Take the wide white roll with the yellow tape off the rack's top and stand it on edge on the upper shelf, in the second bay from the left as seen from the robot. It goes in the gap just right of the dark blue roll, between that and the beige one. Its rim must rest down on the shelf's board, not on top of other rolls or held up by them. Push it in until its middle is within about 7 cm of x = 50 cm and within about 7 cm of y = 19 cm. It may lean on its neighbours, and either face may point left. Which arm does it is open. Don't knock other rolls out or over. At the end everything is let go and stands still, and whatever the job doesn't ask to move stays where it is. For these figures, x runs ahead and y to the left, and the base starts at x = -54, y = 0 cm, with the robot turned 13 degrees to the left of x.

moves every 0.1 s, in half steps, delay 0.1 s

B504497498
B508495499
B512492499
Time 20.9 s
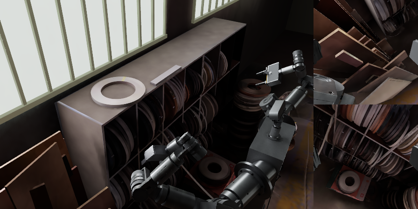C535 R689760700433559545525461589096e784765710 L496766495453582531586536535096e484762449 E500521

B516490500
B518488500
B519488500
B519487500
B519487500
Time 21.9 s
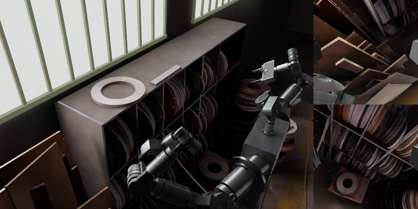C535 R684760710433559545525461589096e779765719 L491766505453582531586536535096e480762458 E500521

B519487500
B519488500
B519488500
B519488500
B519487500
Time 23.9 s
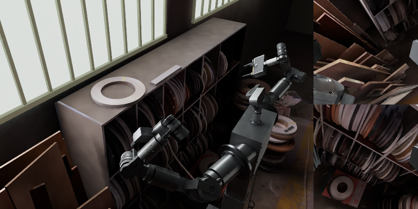C535 R673760732433559545525461589096e768765742 L480766527453582531586536535096e469762481 E500521

B519487500
B519487500
B519487500
B519487500
B518487500
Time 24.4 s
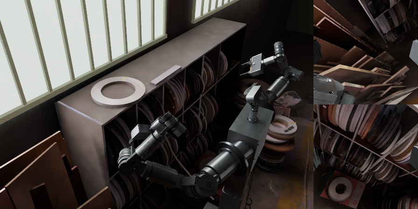C535 R670760738433559545525461589096e765765747 L477766533453582531586536535096e466762487 E500521

B518487500
B518487500
B518488500
B519488500
B519488500
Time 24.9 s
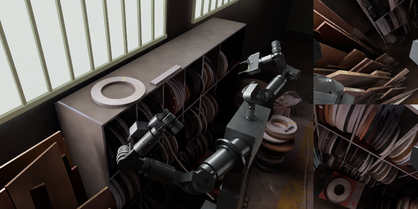C535 R668760744433559545525461589096e762765753 L475766539453582531586536535096e463762492 E500521

B519487500
B519487500
B519487500
B519487500
B518487500
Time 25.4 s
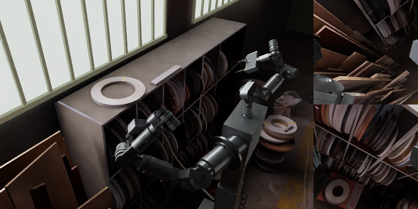C535 R665760749433559545525461589096e759765759 L472766544453582531586536535096e460762498 E500521

B518487500
B518487500
B519487500
B515490500
B510493500
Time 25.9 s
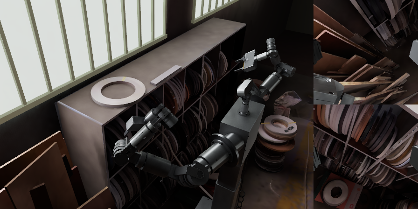C535 R662760755433559545525461589096e757765764 L469766550453582531586536535096e458762503 E500521

B506495500
hold
hold
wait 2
L501502504e500502500
L503506515502506499500e498506504
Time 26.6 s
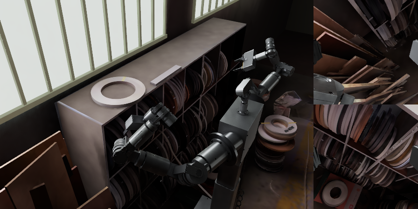C535 R661760757433559545525461589096e756765766 L468766552453582531586536535096e456762506 E500521

L506510532502512496500e496512505
L507514548502518496500e495518508
L509518561502522496500e493524512
L512522573505526497500e492530513
L512522585508532497500e492536513
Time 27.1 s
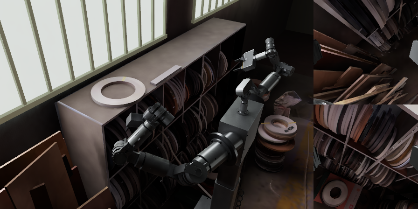C535 R661760757433559545525461589096e756765766 L470769565461583541592533522096e455766508 E500521

L513522594511534498500e492542513
L511522598513536501500e492544513
L511520605515538505500e492550513
L509518606516538506500e493550514
L509514609519540511500e494554513
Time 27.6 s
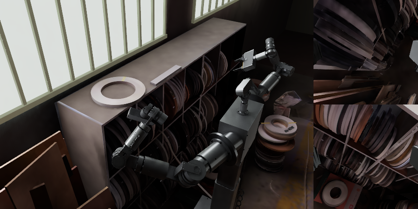C535 R661760757433559545525461589096e756765766 L474774592478575562594534493096e453778511 E500521

L506512608523538516500e496556512
L504510605525536520500e497558509
L502508599524536522500e498558508
L500506591525534527500e500558507
L500504584527530530500e502558503
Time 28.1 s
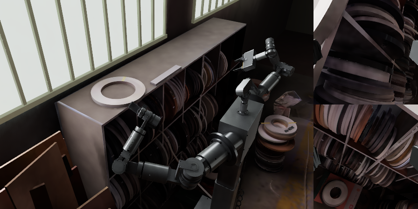C535 R661760757433559545525461589096e756765766 L476775621492555583578555471096e452793514 E500521

L501506575526528533500e504558502
L503506570528526536500e506558501
L502504561528522536500e506556498
L504506550527518537500e508552497
L508506542524516537500e508548495
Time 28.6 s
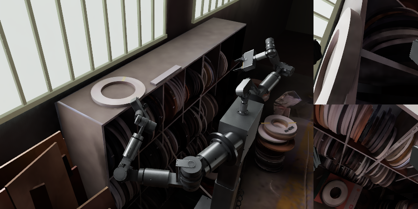C535 R661760757433559545525461589096e756765766 L476774641501528596546585475096e453809514 E500521

L510506534523516535500e508544495
L510506527522514534500e509542492
L511508521520510530500e509538492
L513506516517508527500e508532495
L511506510515506523500e507528493
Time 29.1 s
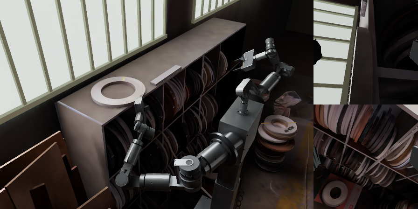C535 R661760757433559545525461589096e756765766 L480775649507507599513599492096e455820512 E500521

L509506506512504518500e506522494
L506506506509502513500e504514495
L504504502504502507500e503508498
Le502502499
hold
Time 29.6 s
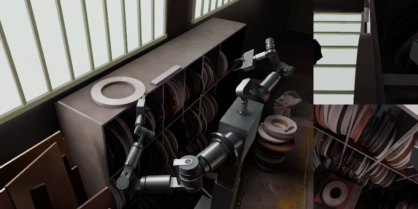C535 R661760757433559545525461589096e756765766 L481776650510500599501600500096e457824511 E500521

hold
hold
hold
L492498510501500502460
L483498518501500502460
L480498518500500500472
